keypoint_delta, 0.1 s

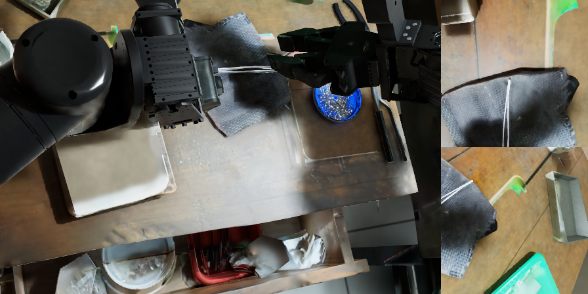R 271 643 293, -69 67 28, 50 15 85, 29. L 140 647 208, 33 94 11, 92 -34 20, 29. Camera 730, 26 94 22, 96 -27 0

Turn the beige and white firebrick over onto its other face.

R486508477503502498489491497 L477502467488504512492495535
